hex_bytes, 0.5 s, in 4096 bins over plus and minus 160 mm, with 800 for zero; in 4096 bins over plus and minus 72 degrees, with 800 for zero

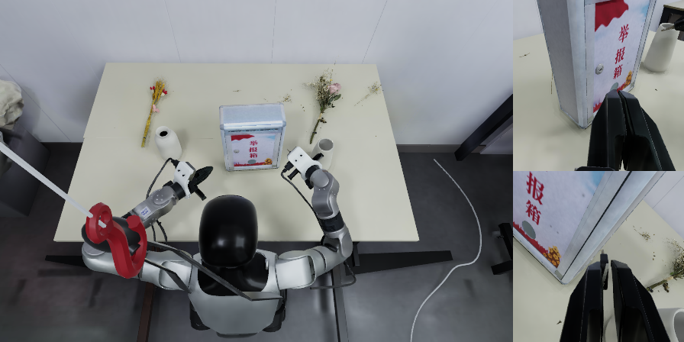R 122 840 505, -43 40 81, 69 -43 58, 5. L -128 826 445, 69 17 70, 71 -1 -70, 0. Camera 1019, 1 88 47, 100 -1 0

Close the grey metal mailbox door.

727B417C46D05F7AE3FFF8058067FC7FA803805FFF
